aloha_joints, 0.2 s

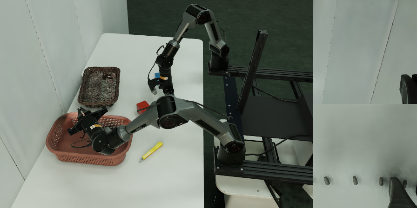R joints 39 119 -63 -1 45 16, 249 -110 14, -12 -6 -99, 39 -92 1, 22. L joints 12 137 -96 77 -66 115, 577 223 198, 61 -78 -9, 75 62 -25, 4. Camera 215 966 968, 6 -73 -69, -100 -9 1
[0.208, 2.399, -1.669, 1.345, -1.156, 2.013, 0.04, 0.677, 2.078, -1.096, -0.022, 0.788, 0.277, 0.22]

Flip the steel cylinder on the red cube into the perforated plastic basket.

[0.212, 2.387, -1.655, 1.330, -1.145, 2.032, 0.01, 0.682, 2.077, -1.088, -0.024, 0.776, 0.274, 0.23]
